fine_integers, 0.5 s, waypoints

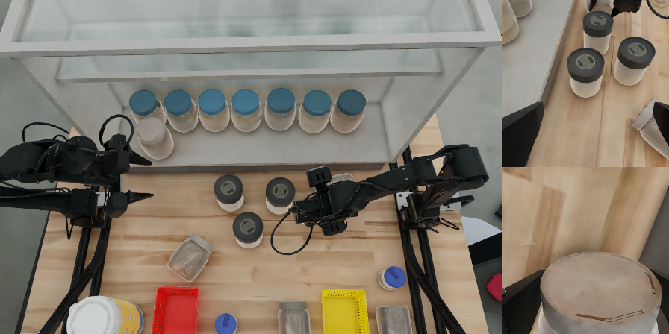R 60 -195 50, 49 7 -87, 83 28 49, 74. L 28 246 261, 13 -77 -62, -99 -16 0, 79. Camera -300 -21 1051, 41 3 -91, 1 -100 -2
6041,-19536,5001,16148,21947,5060,7385,2777,24650,26121,18441,-15599,8854,7933

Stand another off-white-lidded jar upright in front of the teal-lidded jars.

6022,-19325,8733,16189,21947,5173,3337,2768,24639,26132,18431,-15600,8854,7979
